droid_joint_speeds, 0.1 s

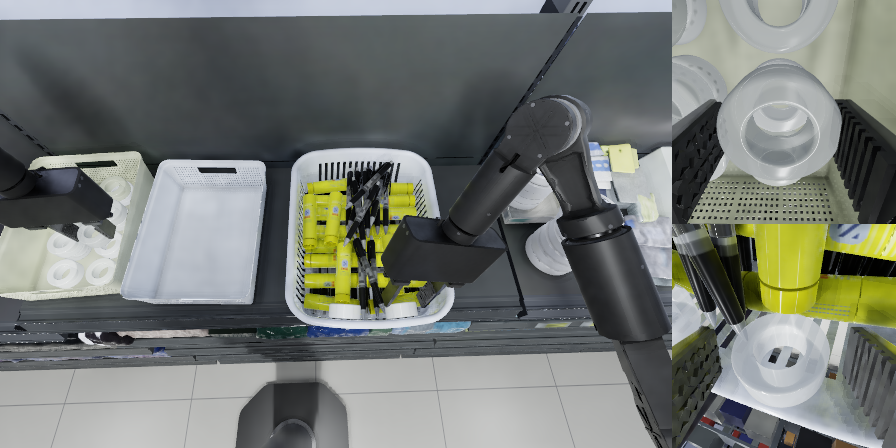R joints -66 62 72 -100 65 123 31, 369 -296 76, -35 31 -88, 4 -94 -34, 57. L joints -122 -83 148 -99 -33 109 -68, 493 219 68, 0 0 -100, 8 -100 0, 48. Camera 256 -177 554, 45 -3 -89, -3 -100 2

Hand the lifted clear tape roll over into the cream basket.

[-0.07, 0.01, -0.03, -0.01, -0.04, -0.07, -0.01, 0.28, 0.14, -0.11, -0.14, 0.06, 0.17, 0.03, 0.12, 0.50]
